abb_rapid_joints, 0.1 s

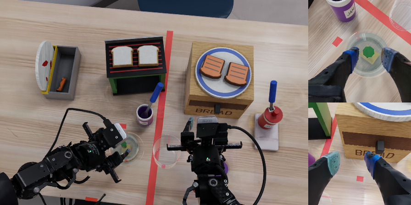R joints -6 28 -41 97 25 -33 -8, 301 -92 136, 88 11 -46, 15 -99 4, 33. L joints -9 -48 59 89 -32 -6 10, 232 91 61, 44 -53 -72, -77 -63 0, 31. Camera 54 -10 899, 34 4 -94, 12 -99 0
T_ROB_R: MoveAbsJ [-6.3,28.3,-40.9,96.7,24.5,-33.3,-7.6], vmax, fine, tool0;
T_ROB_R: g_MoveTo 32.8;
T_ROB_L: MoveAbsJ [-8.9,-47.9,59.3,89.1,-32.4,-5.7,10.5], vmax, fine, tool0;
T_ROB_L: g_MoveTo 31.4;

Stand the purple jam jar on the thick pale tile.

T_ROB_R: MoveAbsJ [-0.9,27.1,-46.0,99.8,21.0,-34.3,-22.7], vmax, fine, tool0;
T_ROB_R: g_MoveTo 51.4;
T_ROB_L: MoveAbsJ [-9.0,-47.9,59.4,89.1,-32.5,-5.7,10.5], vmax, fine, tool0;
T_ROB_L: g_MoveTo 31.9;
